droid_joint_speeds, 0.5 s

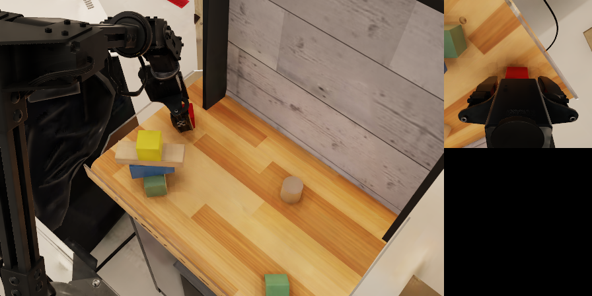R joints 26 29 13 -10 46 -108, 335 138 31, 13 -12 -99, 65 76 -1, 51. Camera 33 -195 597, 42 36 -83, 65 -76 0

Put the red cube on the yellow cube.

[-0.01, 0.05, 0.00, -0.01, -0.05, 0.00, 1.00]
